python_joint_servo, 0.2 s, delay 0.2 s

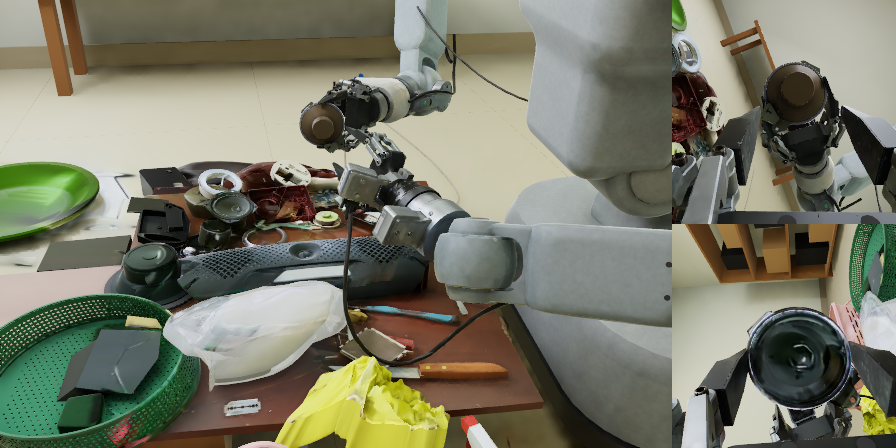R joints -162 -23 58 112 156 16 -68, 373 -142 235, 69 72 7, 5 5 -100, 71. L joints 75 -55 -2 -108 -86 24 29, 349 -56 230, 41 -91 11, -35 -4 94, 57. Camera 465 834 613, -10 -86 -49, -99 12 0
right.servo_j([-2.830, -0.403, 1.006, 1.953, 2.723, 0.288, -1.186])
right.gripper.move(0.071)
left.servo_j([1.306, -0.963, -0.036, -1.890, -1.504, 0.411, 0.499])
left.gripper.move(0.057)

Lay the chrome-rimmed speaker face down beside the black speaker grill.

right.gripper.move(0.056)
left.servo_j([1.271, -1.045, 0.004, -1.863, -1.483, 0.387, 0.462])
